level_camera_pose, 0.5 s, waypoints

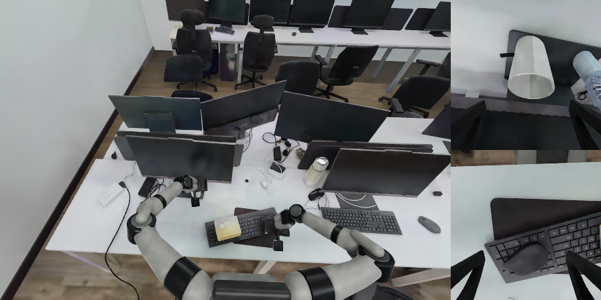R 268 1042 335, -1 100 -2, -100 -1 6, 89. L -138 1023 578, -4 91 41, -99 1 -13, 88. Camera 1176, 2 77 64, 100 -3 0
R567760334499600498400499506089 L465756395496591541401501487088

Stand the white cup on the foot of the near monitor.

R567761334499600498400499506090 L463750389495591541401501486090
